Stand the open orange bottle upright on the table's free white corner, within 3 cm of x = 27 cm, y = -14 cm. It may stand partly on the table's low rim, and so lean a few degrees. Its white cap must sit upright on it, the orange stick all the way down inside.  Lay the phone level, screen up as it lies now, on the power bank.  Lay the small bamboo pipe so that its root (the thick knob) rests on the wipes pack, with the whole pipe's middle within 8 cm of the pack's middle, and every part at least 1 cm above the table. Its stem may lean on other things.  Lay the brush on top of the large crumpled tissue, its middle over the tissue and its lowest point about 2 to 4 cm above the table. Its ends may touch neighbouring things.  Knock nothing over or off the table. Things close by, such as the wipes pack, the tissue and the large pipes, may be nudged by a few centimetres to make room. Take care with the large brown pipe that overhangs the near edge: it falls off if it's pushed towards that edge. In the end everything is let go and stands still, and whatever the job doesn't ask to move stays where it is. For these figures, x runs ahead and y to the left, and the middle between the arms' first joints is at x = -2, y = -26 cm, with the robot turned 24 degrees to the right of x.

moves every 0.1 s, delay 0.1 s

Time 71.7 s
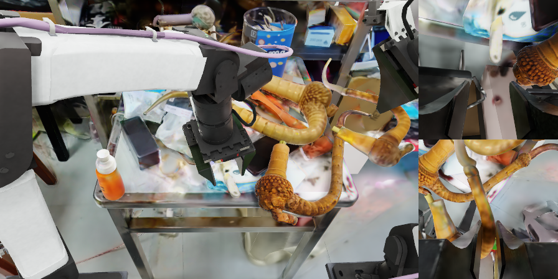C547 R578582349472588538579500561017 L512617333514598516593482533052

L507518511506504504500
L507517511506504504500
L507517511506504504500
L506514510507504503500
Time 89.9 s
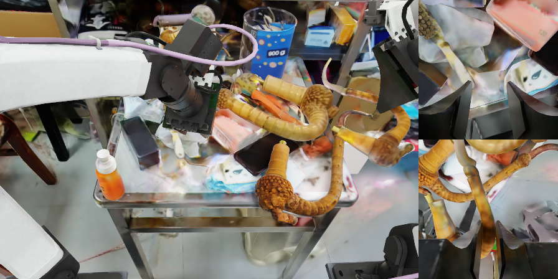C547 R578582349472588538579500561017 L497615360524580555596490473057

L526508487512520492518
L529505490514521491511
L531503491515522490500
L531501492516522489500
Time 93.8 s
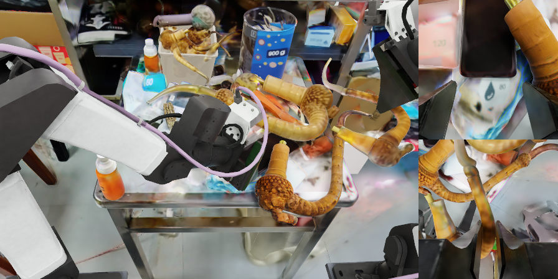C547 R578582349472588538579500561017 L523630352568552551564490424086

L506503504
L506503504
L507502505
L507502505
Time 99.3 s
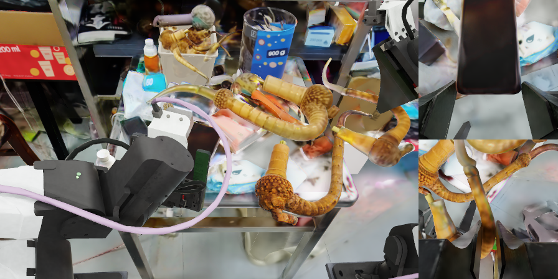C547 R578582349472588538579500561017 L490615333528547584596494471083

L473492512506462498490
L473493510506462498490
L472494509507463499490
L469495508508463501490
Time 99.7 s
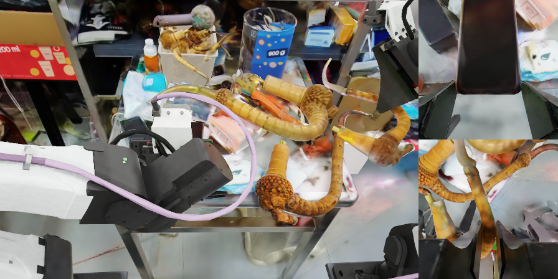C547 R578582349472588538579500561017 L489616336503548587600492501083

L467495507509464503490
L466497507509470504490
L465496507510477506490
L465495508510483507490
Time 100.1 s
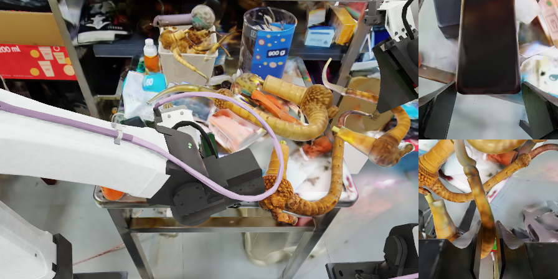C547 R578582349472588538579500561017 L488620337480551584595488530083

L469490507510488509490
L471491507508491509490
L471493507507493510490
L471495507506494511490
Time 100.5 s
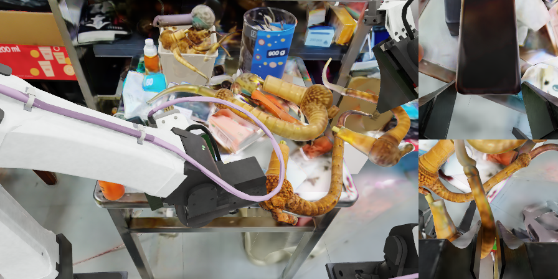C547 R578582349472588538579500561017 L487621337473549583591485538083

L471498507505494512490
L472498506504494511490
L474497505504495510490
L475495504504496509490
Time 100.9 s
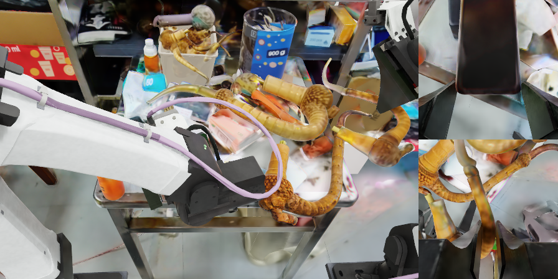C547 R578582349472588538579500561017 L486622339470548582590486541083

L477495503504497509490
L477495502504497509490
L477495502504497510490
L477495502504497510490
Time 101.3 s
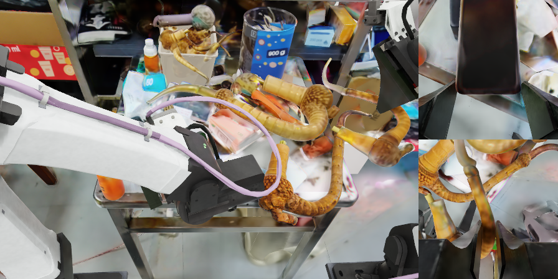C547 R578582349472588538579500561017 L485622339469548582590485542083

L478495501503498510490
L481495500503499510490
L487494500502500508490
L492495500502501506490
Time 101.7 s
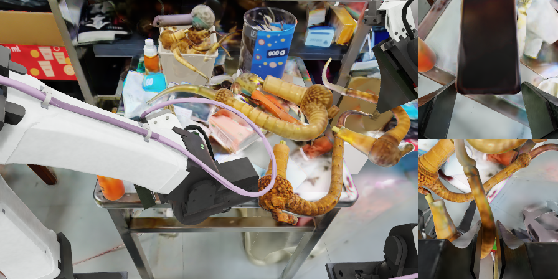C547 R578582349472588538579500561017 L481622339465545582589489544083

L496496500501501504490
L498498499
hold
hold
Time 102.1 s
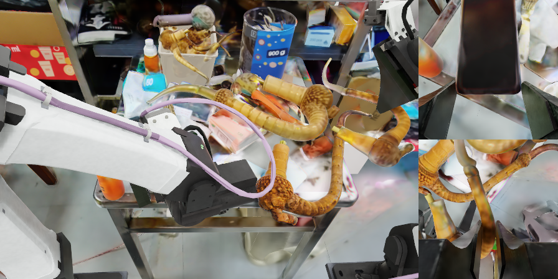C547 R578582349472588538579500561017 L479621340463542583590492544083

L502500499
L502500499
hold
L500503502499500499490
L499506504498499498490
L498507506498499498490
L498507509498498497490
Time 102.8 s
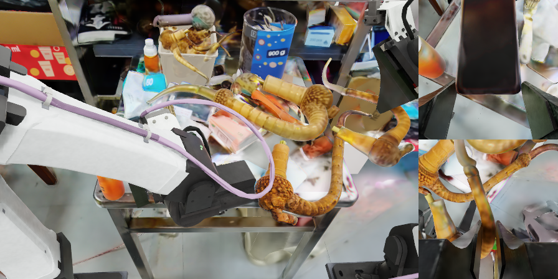C547 R578582349472588538579500561017 L478622340462542583590494544083

L499505512499498496490
L500503515499498495490
L500502517500499495490
L501501518500500494490
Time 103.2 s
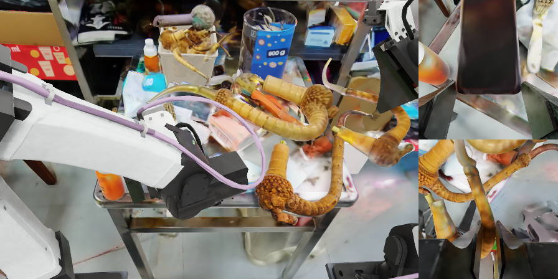C547 R578582349472588538579500561017 L474623343459542581588497547083

L502499518500500494490
L504498519501500493490
L505499518501500493490
L505499517501501493490
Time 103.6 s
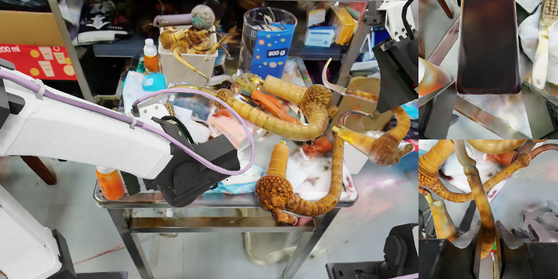C547 R578582349472588538579500561017 L471624347456542579587498549083

L506499515501501493490
L507499513501501493490
L508500513501501492490
L509501511502501493490
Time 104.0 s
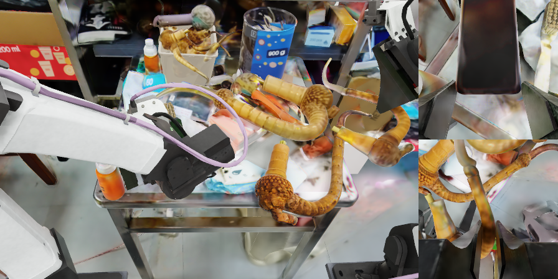C547 R578582349472588538579500561017 L469624350455542579586498550083

L509503509502502493490
L510504507503502494490
L510506506503502494490
L510505506502501494490
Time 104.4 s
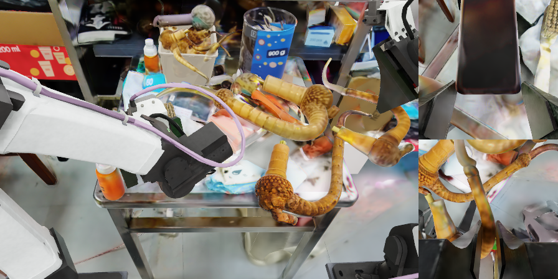C547 R578582349472588538579500561017 L469624351455540580586497550083

L509504505501502495490
L509504504501502495490
L509504504501502495490
L509504504500501495490
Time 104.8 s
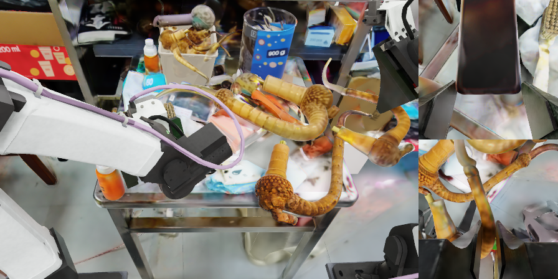C547 R578582349472588538579500561017 L469624352455539580586496550083

L509504503500501495490
L508504503500501495490
L508504503500501496490
L506503502499501497490
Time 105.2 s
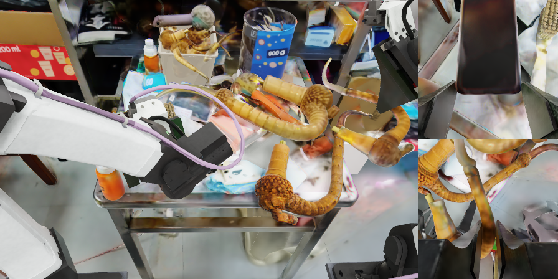C547 R578582349472588538579500561017 L470624352456539581587494550083

L504503501
L502503500
L501503499
L501503499
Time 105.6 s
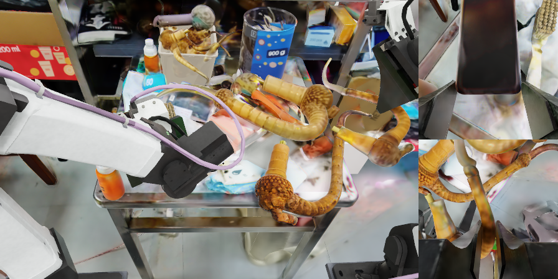C547 R578582349472588538579500561017 L471625353458540581587492549083

L500502499
L500502499
L500502499
L500502499
L500502499
L500502499
L500502499499500499514
L501502499499500499505
L501502499
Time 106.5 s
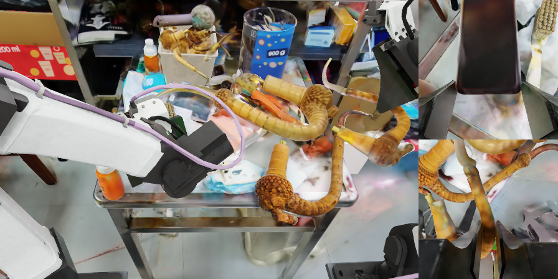C547 R578582349472588538579500561017 L471625353458541581587492549085

hold
L499496501
L499496501
L500492498
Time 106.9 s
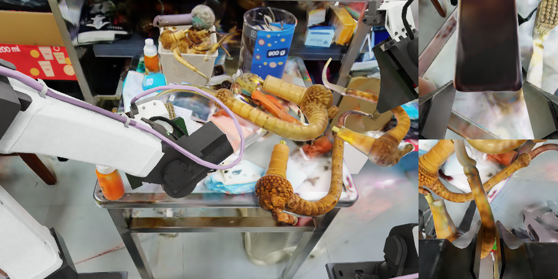C547 R578582349472588538579500561017 L472626352459543580587492549086

L502489495
L503486493
L504482492
L505480490
L504478490503500501500
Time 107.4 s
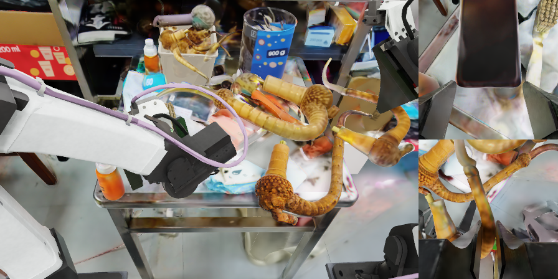C547 R578582349472588538579500561017 L473625351458544580587493550086

L505468485503500501500
L506459481503500501500
L504461483503499501500
L496458481500502501500
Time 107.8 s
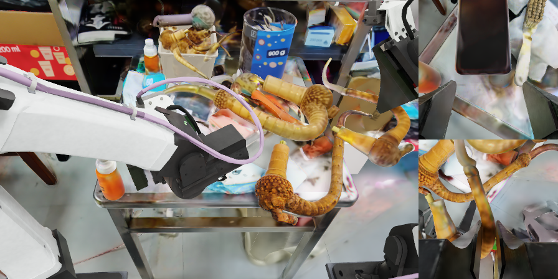C547 R578582349472588538579500561017 L477618347460544580587492548086

L487457479496505502500
L488461481496506501500
R486502504499498501490 L489465483492509500500
R472504509497495502490 L488473483489511503500
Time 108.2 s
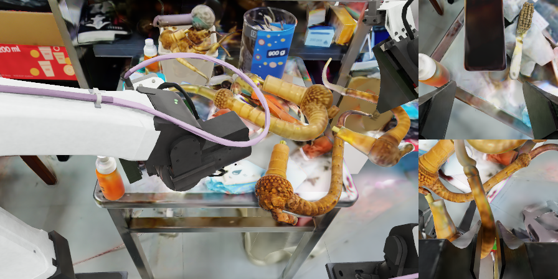C547 R578582349471588537579500561017 L476607343463546581588489546086

R460506514495493502490 L487475483486513504500
R458506519495494502490 L487473484486515502500
R458502522497496503490 L486475485485515502500
R459500522498497503490 L484477485485515502500
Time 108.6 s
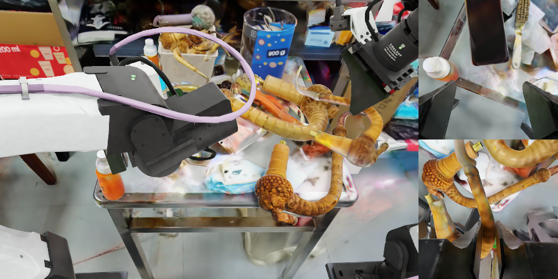C547 R566585351466590527572506569017 L474600339473554579593492537086

R458501521498497503490 L484477486485516502500
R456503520498496503490 L482478487485516502500
R456504519497495503490 L480478488485516501500
R457506518497495504490 L473479491485516501500
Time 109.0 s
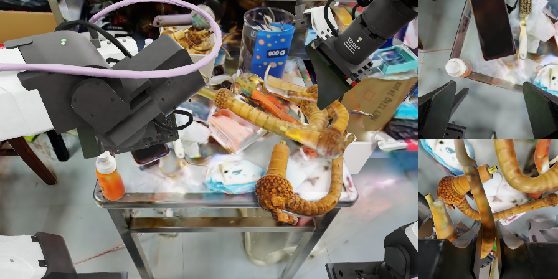C547 R553587356463591520567511574017 L468593337481565574596495528086

R458509517497496504490 L468480494485516500500
R460510513497496505490 L467482495486517500500
R460512511497496505490 L469483497487518499500
R461514510498495506490 L471485499488519498500
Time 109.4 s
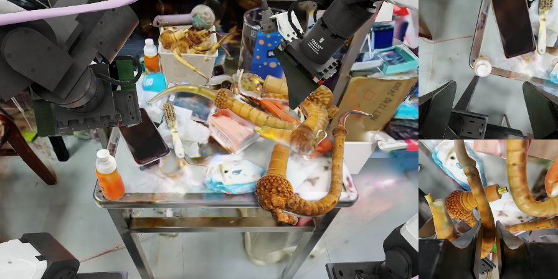C547 R542592360462591513562515577017 L455587337484575564597499525086

R461516509498495506490 L470485501490519498500
R471510507498497505490 L486489500493518498500
R470511507498497505490 L488489502494518497500
R468513508498497505490 L485488504493518497500
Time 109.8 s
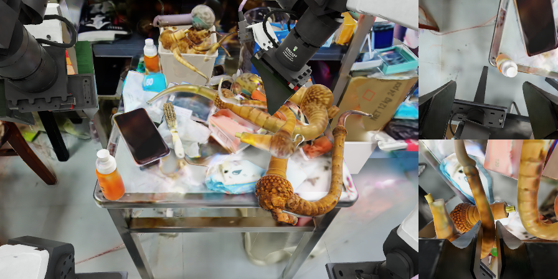C547 R533597362459591509558518579017 L442584338489582556598500519086

R462516508497495505490 L471484507493514496500
R469512506498496505490 L484487505496514497500
R472515506498497505490 L500492502499514497500
R474517505498498505490 L511495498501513497500
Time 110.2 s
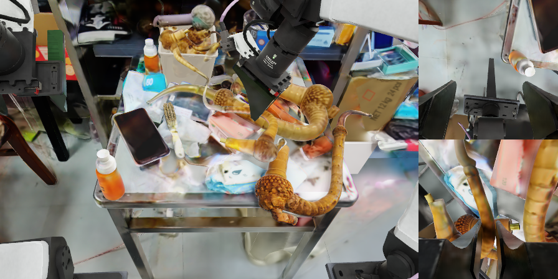C547 R526603364458591504554521581017 L431582340492587550599500515086

R476523504498498504490 L511494499502509497500
R479530502497498503490 L509493500503506497500
R486531500497499502490 L509493501503505498500
R491529498497499502490 L506493501503503498500
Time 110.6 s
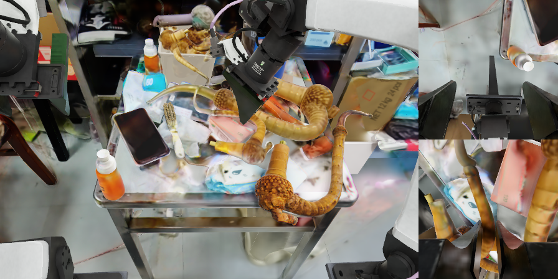C547 R521608366456589504552522582017 L433582339497587549600499508086

R492526497497499502490 L504494501503502499500
R492519497498499502490 L503496500
R493517497498499502490 L502497500
R494516497498500502490
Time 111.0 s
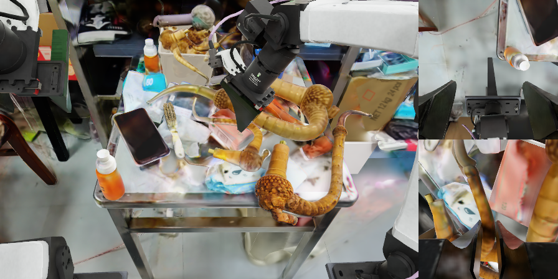C547 R520614366455589504552523583017 L434581340499586551600497505086

R494517495497499501490
R494517495497499501490
R494517496497499501490
R495518495496500501490
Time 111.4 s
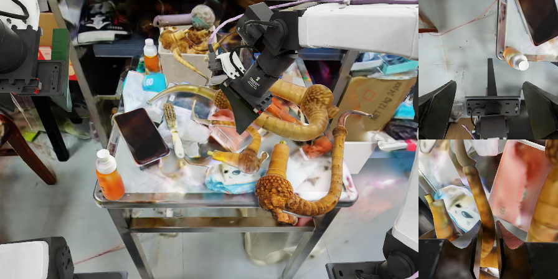C547 R520616366455589504552522583017 L434581340500586551600497505086

R495516494496500501490
R495513494496499501490
R495510494496499501490
R496509494496499501490
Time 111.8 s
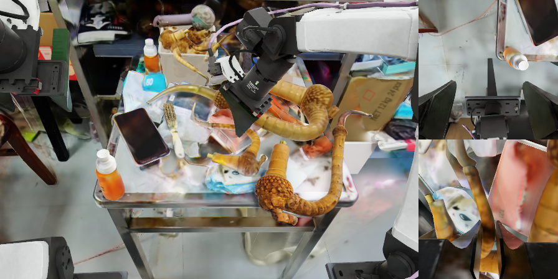C547 R520619366455589504552522583017 L435581340500586551600497505086

R496509494497499501490
R496508494497499501490
R497508494497500500490
R497505496
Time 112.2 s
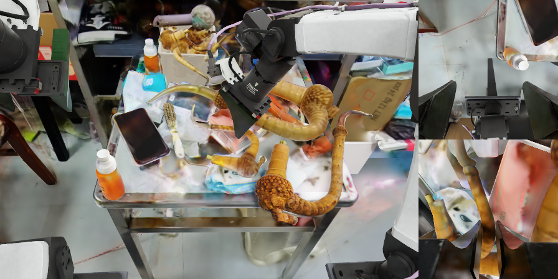C547 R519620366454589503551524583017 L435581340500586551600497505086

R498502497
hold
hold
hold
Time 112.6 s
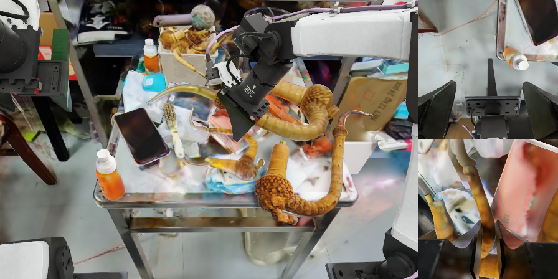C547 R519621365454589501551525582017 L435581340500586551600497505086

hold
R500502499
R498505499
R498507499
R497507500
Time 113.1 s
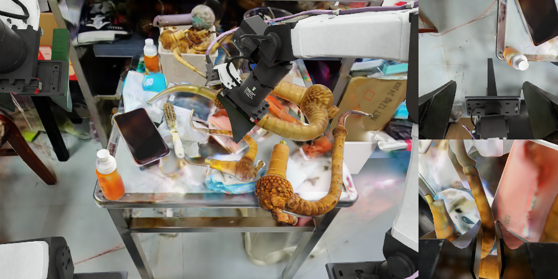C547 R518622364454589501551525582017 L435581340500586551600497505086

R498507501
R499507502
R499507502
R500508502
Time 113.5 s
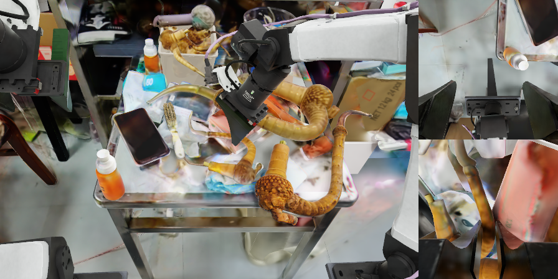C547 R518623364454589501551525582017 L435581340500586551600497505086

R500506501
R500504501
R500502502
R500502502
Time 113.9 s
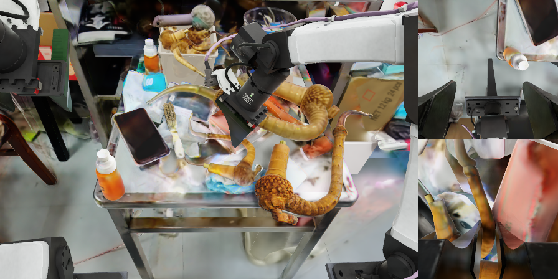C547 R518625364454589501551525582017 L435581340500586551600497505086

R500502501
hold
hold
hold
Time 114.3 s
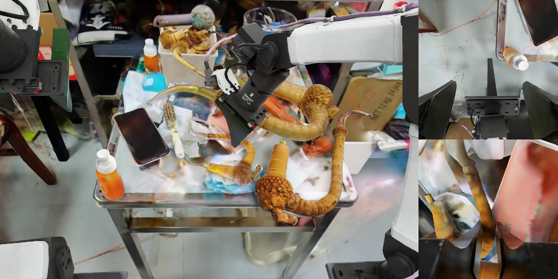C547 R518625364454589501551525582017 L435581340500586551600497505086

R500500501500500500518
R500500501500500500518
R500500501500500500516
hold
hold
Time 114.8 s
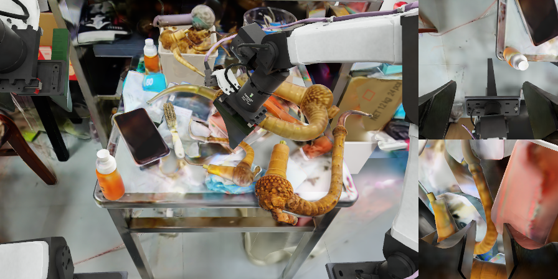C547 R518625364454589501551525582034 L435581340500586551600497505086

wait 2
R504491501
R508484500
R512476500
R514469500
R517463501503500501500
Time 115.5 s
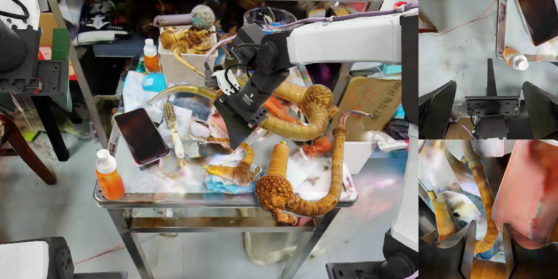C547 R518625364455589500552526581034 L435581340500586551600497505086

R519459500504501501500
R524453496507504500500
R528449495509506499500
R537445491511511497500
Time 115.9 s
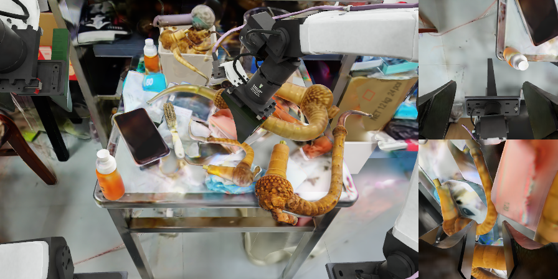C547 R522617363454589502553525581034 L435581340500586551600497505086

R546446486512516494500
R552450482512520492500
R555453480511522490500
R556455481511523490500
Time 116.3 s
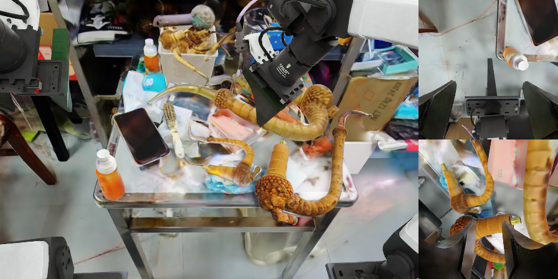C547 R532600360457588519563514577034 L435581340500586551600497505086

R557457481511524489500
R545471485507518491500
R532484490504513493500
R521494496502508494500
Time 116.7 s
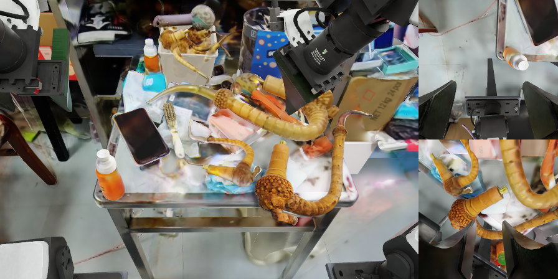C547 R542589355466587534575504566034 L435581340500586551600497505086

R516496499502506496500
R514495500502505497500
R512495500502504497500
R510495499502503498500
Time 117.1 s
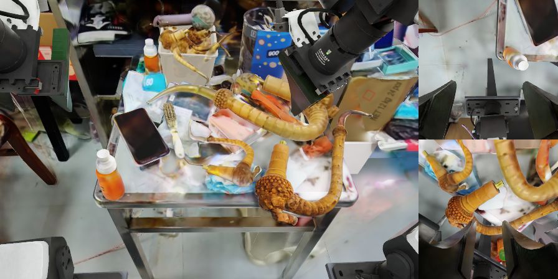C547 R545589355470589535578501563034 L435581340500586551600497505086

R507494499
R504495499
R501497500
hold
